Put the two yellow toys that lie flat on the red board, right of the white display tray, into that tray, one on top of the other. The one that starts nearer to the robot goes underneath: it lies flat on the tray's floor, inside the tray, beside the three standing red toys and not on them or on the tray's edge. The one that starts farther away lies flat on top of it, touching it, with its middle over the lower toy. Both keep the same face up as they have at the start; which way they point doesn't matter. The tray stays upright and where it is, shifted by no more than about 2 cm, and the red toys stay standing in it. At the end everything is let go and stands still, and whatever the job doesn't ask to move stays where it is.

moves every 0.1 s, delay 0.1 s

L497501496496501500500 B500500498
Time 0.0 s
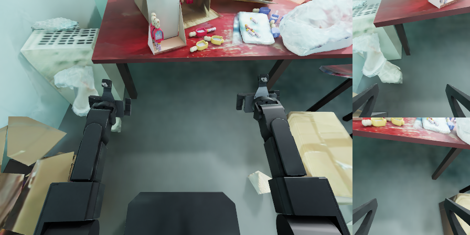C559 R578624353511553584599484497099e582602235 L438627351490555583599516501099e432602234

L496501492492503500500
L490498487489505501500
L484497484487506502500
L482497483486506503495
L482498482485505503495
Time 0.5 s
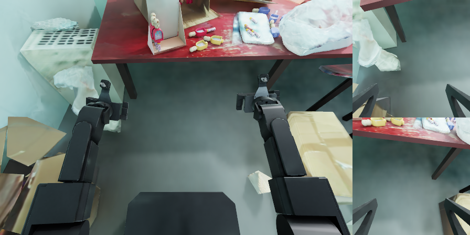C559 R578624353511553584599484497099e582602236 L435630343496574567598516489097e426600233

L484497483485505502495
L484496485486506502500
L483496486486506502500
L482495487486506502500
L483495488486505502494
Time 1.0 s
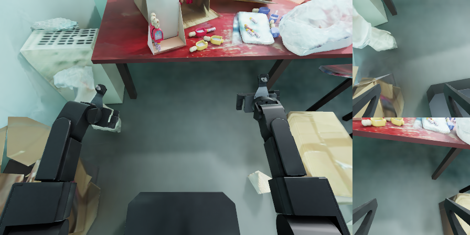C559 R578624353511553584599484497099e582602236 L430632332500591541596511474092e416596234

L482497487485505502494
L484499487485506501494
L484500488487505502500e473482510
L488501492491503502500e474482508
L490502492492505503500
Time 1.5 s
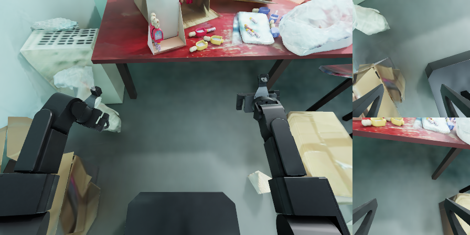C559 R578624353511553584599484497099e582602236 L423631324501598518594506465084e408591238

L495501493492504501500
L494501495493503501500
L494500497494503501500e477480510
L494500497495502501500e473476510
L489499496495504504500
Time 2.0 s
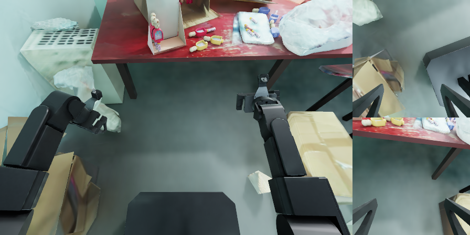C559 R578624353511553584599484497099e582602236 L421632320501600505592501461084e400585241

L494500496495503501500
L498501496495503500500e485484509
L494500498497502502500e487486506
L493499501
L499499502
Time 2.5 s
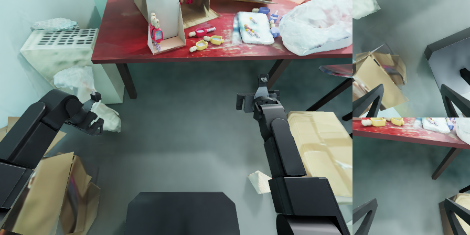C559 R578624353511553584599484497099e582602236 L420632318501600499591499458084e394579243

hold
hold
hold
hold
hold
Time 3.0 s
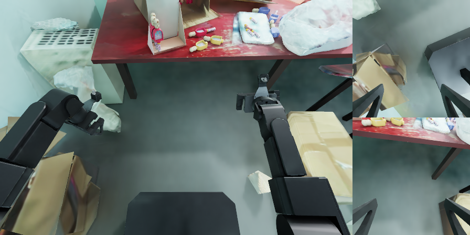C559 R578624353511553584599484497099e582602236 L420632319501600499591499458084e394579245

B505500497
B510499494
B515499491
B519499489
B521499489
B521499488
B521498489
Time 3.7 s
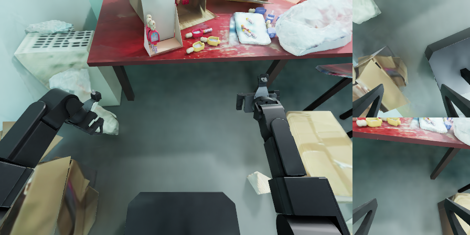C560 R577630354512553584599484496099e580608236 L418638321500600499590499457084e392585246

B521498489
B521498488
B521498489
B521498489
B521499489
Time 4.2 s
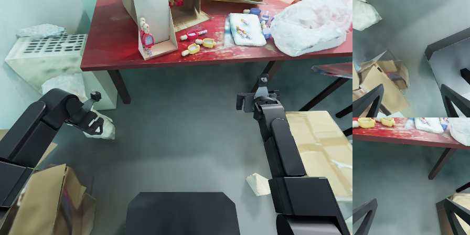C559 R578628353511553584599484497099e582606235 L419636318500600499591499458084e394583243

B521499488
B521499488
B521498488
B521498489
B521498489
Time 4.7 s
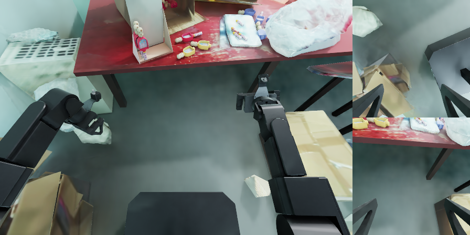C560 R578625352513553584599484495099e580603234 L419634320500600499590499456084e392580246

B521498489
B521499489
B521499489
B521499489
B521498489
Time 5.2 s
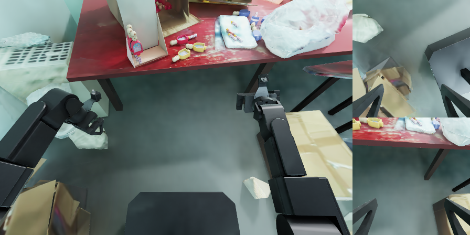C559 R577625354511553584599484497099e581603237 L418633319500600499591499458084e393579244

B521498489
B521498489
B520498488
B520499488
B520499489
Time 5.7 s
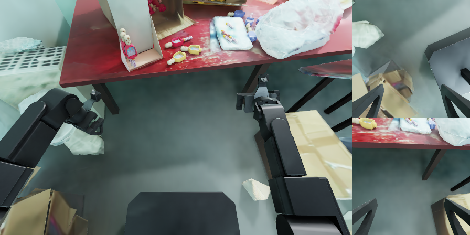C559 R577628354511553584599484497099e581606237 L419636320500600499591499458084e393583245

B521499489
B521498489
B521498489
B521498489
B521498489
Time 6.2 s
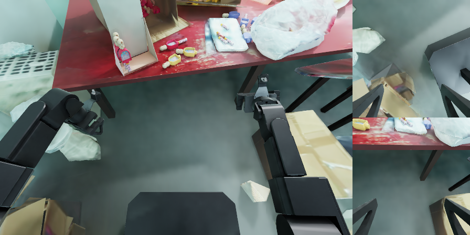C560 R577632354511553584599484497099e581610236 L418640319500600499591499458084e392587244

B521499489
B521499489
B521499489
B521499488
B521498489
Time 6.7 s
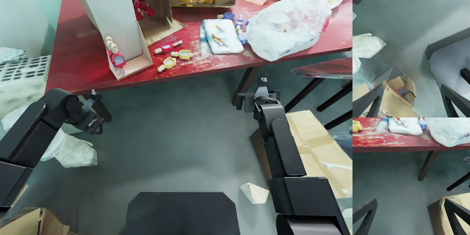C560 R577626353512553584599484496099e580605236 L418635319500600499591499458084e392581244

B521498489
B521498489
B521499488
B521499488
B521499488
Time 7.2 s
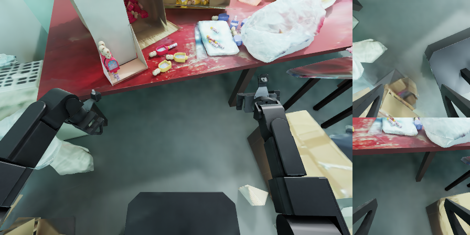C559 R577627354512553584599484496099e581605236 L419635320500600499591499458084e393582245

B521499489
B521499489
B521498489
B521498489
B521498489
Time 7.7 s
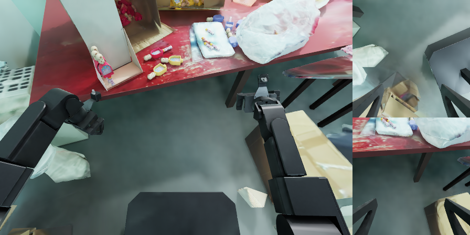C560 R580629351512553584599484496099e583608233 L421638317500600499591500458084e395584242

B521499489
B521499489
B521499489
B521499489
B521499488
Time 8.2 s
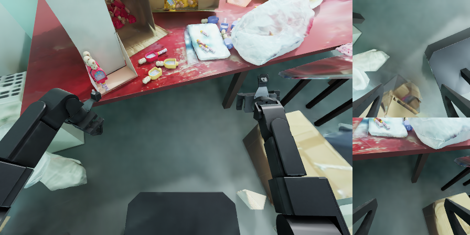C559 R576625357512553584599484496099e580603239 L417633323500600499591500458084e391580248

B521499488
B521499489
B521498489
B521498489
B521498489
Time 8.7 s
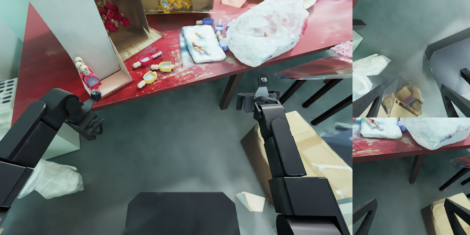C560 R576628351511553584599484497099e581606233 L418636315500600499591500459084e393583240

B521499489
B521499489
B521499489
B521499489
B521499488
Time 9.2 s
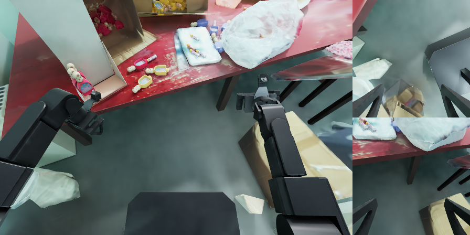C560 R576629353511553584599484497099e581607235 L418637318500600499591500459084e393583243

B521499488
B521499489
B521499489
B521499489
B521499489
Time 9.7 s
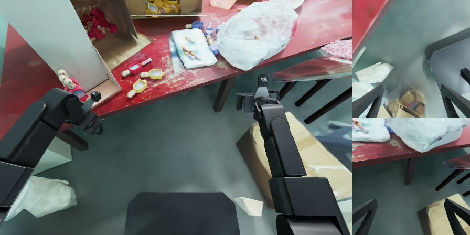C559 R576628354512553584599484496099e579607236 L417637320500600499591500457084e391583245

B521498489
B521498489
B521498488
B521499488
B521499488
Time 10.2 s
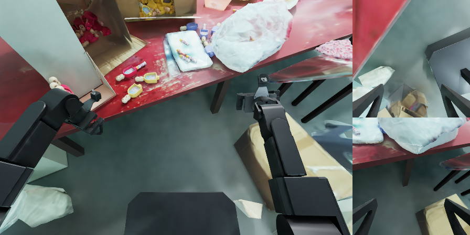C559 R577632358511553584599484497099e581610240 L419640323500600499591500458084e393587248

B521499489
B521499489
B521499489
B521499489
B521499488
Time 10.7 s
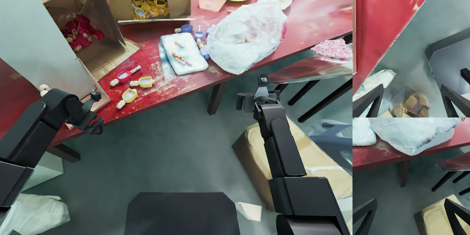C560 R577627354511553584599484497099e582605236 L419635318500600499591500458084e394582243

B521499489
B521499489
B521499489
B521499489
B521499488
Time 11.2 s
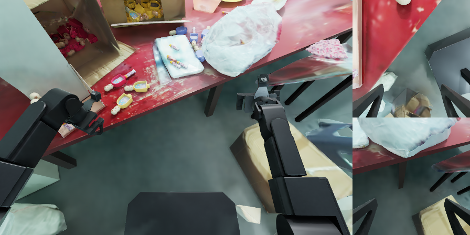C559 R579632353511553584599484497099e583610235 L420640318500600499591500458084e395586243

B521499488
B522499488
B522499489
B522499489
B521499489
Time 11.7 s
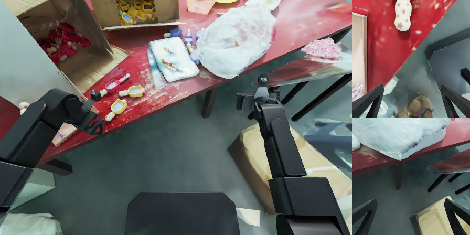C559 R579629355512553584599484496099e583607237 L420637321500600499591500458084e394583246

B521499489
B521499489
B521499489
B521499489
B521499489
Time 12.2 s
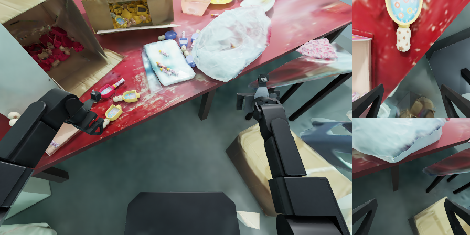C559 R573627351512553584599484496099e576605233 L414636317500600499591500458084e388582242

B521499489
B521499489
B521499489
B521499489
B521499489
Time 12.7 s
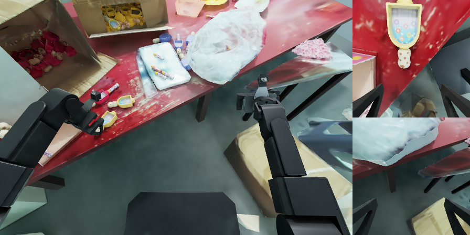C559 R576630353511553584599484497099e580608235 L417638318500600499591500458084e391584244

B521499489
B521499489
B521499488
B521499489
B521499489
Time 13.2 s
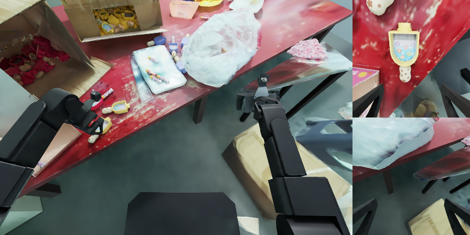C559 R576627357510553584599484498099e581605239 L418635320500600499591500459084e393582244

B516500492
B511500495
B507500497
hold
hold
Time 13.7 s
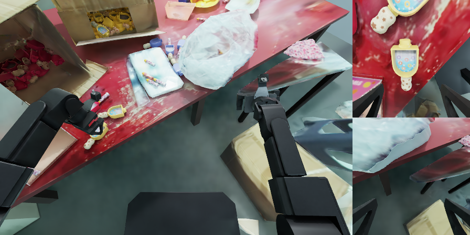C559 R576630353511553584599484497099e580608235 L417638318500600499591500458084e392585244

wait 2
L496511506
L493521513
L494528510e499494516
L500529505e499494514
L502527498
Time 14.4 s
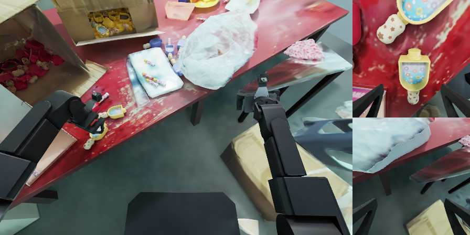C559 R576630353511553584599484497099e580608235 L416646322500600501591500458084e392584247

L496522498
L499512501
L503504501
L506501503
L507500503
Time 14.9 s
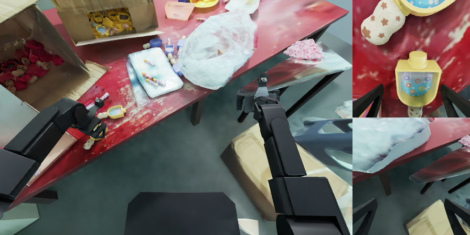C559 R578626352511553584599484497099e583604235 L416649320499600499591500459084e395579247

L506500503501500499460
L506501502501500499460
L506501501501501499474
L505500501500501499494
L505500501500500499494
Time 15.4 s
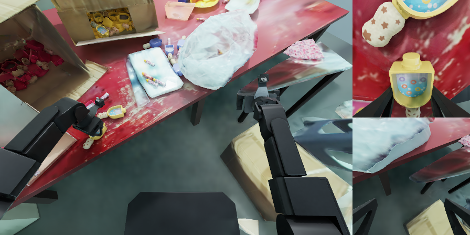C559 R578626352511553584599484497099e583604235 L416649320499600500591500459050e395580247

L504500501500500499494
L502488500500500499504
L500475499
L495463494502501501500e477477492
L484455490504502503500e467468487
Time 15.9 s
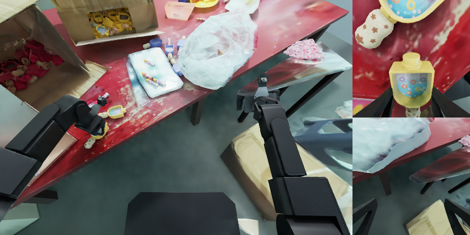C559 R579626352511553584599484497099e583604235 L421643320503600500592497460050e393578246

L470472476503506508500
L475493469503505505500
L476505462501505505500
L478499476501503505500e480476484
L478494484503502505500e481473490
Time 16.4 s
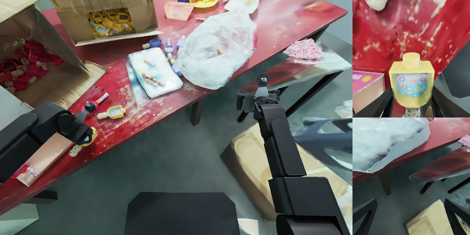C559 R578626353511553584599484497099e583604235 L411639307494600503588506453050e383568237

L481496483503504505500
L482499478501504505500
L484502477499503504500
L486499485500502504500
L487497491500501504500
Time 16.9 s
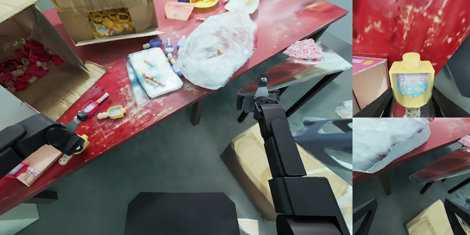C559 R578626352511553584599484497099e583604235 L406640300490599507585512449050e378561232

L489497492
L488497492501501502500
L487497491501502503500
L486496491500501504500
L488496493501501503500
